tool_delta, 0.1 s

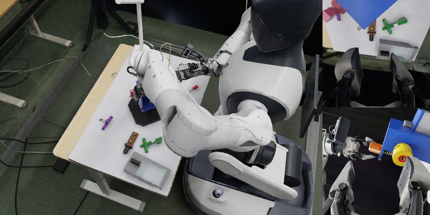R 69 974 808, -92 -19 -35, -25 96 14, 69. L -64 946 643, -12 99 11, 95 15 -28, 43. Camera 1244, 0 84 54, 100 0 0

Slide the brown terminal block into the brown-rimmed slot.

R500500500500500500501 L476498512500503497501
